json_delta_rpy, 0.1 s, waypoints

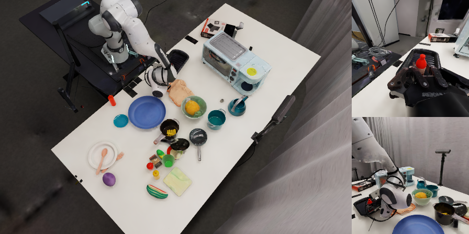R 377 166 58, -48 82 -30, 87 50 0, 38. Camera 1142 -617 1380, -30 34 -89, 74 67 0

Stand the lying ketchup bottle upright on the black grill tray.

{"arm": {"position": {"x": 0.9, "y": -1.7, "z": 2.1}, "rotation": {"roll": -0.2, "pitch": -0.2, "yaw": -0.2}, "grip": 0.66}}
